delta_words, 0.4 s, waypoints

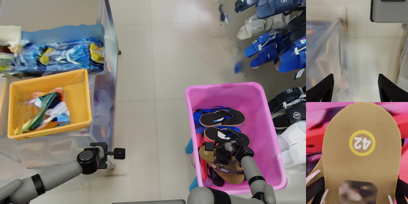R 315 1349 353, -32 95 0, 10 3 99, 82. L -225 1118 268, 0 100 0, 5 0 -100, 52. Camera 1921, -1 90 44, 100 1 0

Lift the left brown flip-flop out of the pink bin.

R up 5 tipaway 0 close 40 L right 2 up 3 away 3 tipaway 1 open 3
